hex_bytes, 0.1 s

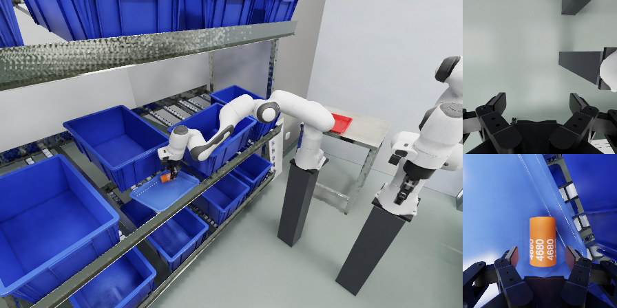R -357 796 990, -34 93 15, -43 -29 86, 64. L 597 551 558, 2 100 4, 71 -4 70, 85. Camera 850, 0 56 83, 100 0 0

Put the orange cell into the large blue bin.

7FE80284E800800800405800800800800800800002
